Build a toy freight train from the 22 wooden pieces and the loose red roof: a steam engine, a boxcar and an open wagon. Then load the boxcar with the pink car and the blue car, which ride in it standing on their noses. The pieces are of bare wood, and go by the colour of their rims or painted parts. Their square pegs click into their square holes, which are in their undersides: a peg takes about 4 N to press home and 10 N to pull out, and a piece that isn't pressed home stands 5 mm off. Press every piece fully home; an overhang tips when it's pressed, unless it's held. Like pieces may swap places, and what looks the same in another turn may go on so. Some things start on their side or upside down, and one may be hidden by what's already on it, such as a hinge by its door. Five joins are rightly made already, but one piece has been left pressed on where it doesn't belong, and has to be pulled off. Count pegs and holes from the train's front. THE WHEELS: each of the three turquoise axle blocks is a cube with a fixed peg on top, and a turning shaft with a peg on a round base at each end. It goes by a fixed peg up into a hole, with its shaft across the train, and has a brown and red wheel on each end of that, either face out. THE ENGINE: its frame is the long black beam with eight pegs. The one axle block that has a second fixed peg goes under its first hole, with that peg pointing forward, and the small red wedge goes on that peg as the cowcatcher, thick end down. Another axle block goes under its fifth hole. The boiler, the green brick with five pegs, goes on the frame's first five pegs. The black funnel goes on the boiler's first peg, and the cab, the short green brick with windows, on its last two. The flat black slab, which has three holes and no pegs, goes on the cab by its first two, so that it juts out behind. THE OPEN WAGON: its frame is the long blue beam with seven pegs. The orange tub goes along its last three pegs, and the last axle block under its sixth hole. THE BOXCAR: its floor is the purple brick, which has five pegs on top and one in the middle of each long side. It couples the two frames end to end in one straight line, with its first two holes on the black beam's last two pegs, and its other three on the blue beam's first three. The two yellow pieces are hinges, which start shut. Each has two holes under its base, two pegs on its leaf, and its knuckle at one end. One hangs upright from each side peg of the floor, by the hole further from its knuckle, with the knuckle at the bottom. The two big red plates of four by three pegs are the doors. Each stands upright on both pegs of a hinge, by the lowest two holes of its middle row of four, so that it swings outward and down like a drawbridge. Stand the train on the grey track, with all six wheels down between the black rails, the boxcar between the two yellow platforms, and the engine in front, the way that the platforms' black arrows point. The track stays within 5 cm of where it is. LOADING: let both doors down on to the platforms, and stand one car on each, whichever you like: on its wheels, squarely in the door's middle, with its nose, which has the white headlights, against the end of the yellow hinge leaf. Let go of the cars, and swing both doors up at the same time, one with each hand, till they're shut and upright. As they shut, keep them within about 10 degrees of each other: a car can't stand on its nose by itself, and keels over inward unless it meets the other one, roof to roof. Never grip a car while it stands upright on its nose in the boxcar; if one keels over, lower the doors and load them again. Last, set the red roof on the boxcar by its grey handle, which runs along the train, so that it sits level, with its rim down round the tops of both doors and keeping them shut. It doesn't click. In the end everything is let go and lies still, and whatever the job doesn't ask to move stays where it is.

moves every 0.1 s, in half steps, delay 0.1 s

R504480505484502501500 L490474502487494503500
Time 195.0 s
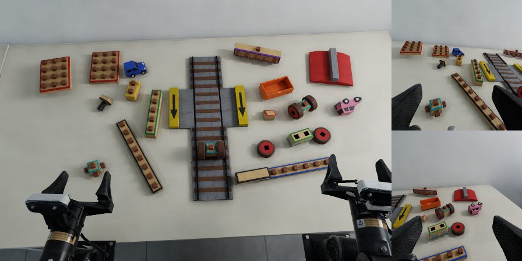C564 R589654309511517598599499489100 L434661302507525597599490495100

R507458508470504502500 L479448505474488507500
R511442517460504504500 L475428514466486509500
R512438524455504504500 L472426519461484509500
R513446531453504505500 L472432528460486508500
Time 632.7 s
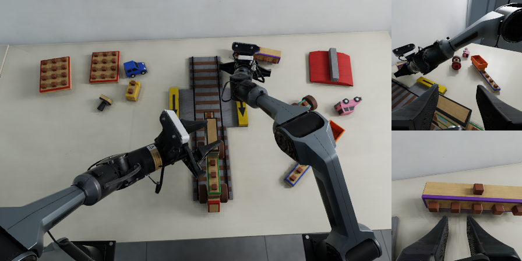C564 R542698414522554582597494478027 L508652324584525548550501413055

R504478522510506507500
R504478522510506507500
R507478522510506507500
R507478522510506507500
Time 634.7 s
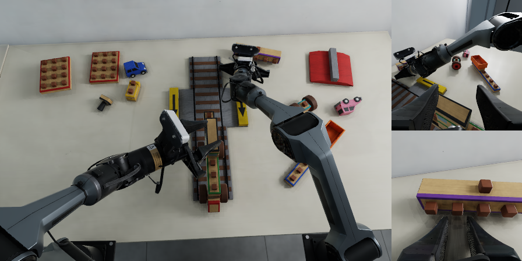C564 R542702417521553582597495478027 L508652324584525548550501413055

R506464510508506506500
R506462510507508508500
R506464510507508508500
R506464510508506506500
R506462510508506506500
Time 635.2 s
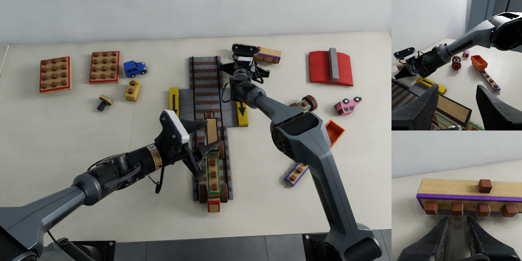C564 R542702417521553582597496478027 L508652324584525548550501413055

R506462510508506506500
R506462510508506506500
R506462510508506506500
R506464510508506506500
R506464510508506506500
R506462510508506506500
R506462510508506506500
R506464510508506506500
R506464510508506506500
R506462510508506506500
R506464510508506506500
R506464510508506506500
R506464510508506506500
R506464510508506506500
R506464510508506506474
R506466510506506505474
R504468509505504503488
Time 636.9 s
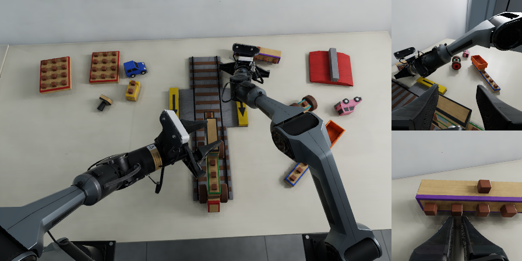C564 R542701418521552583597498477000 L508652324584525548550501413055

R503472506505504503500
R503480504
R504482502
R503482504
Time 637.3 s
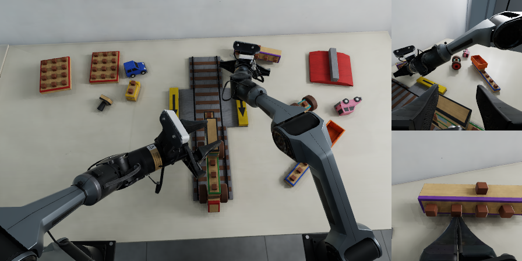C564 R542700418521552583597499476000 L508652324584525548550501413055

R503482504
R504484502
R504484502
R503484504
R503484504
R504482502
R503482504
R503484504
R504484502
R504484502
R504484502
R504484502
R504484502503502499526
R504486502502502501526
R501492503500502500517
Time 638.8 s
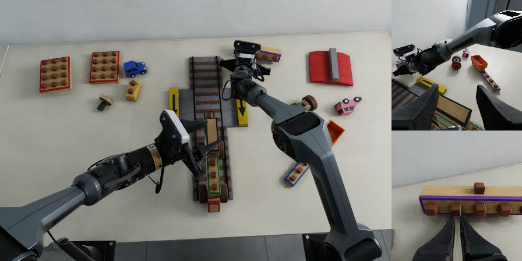C564 R543699418522551583597499475024 L508652324584525548550501413055

R499496502
hold
hold
hold
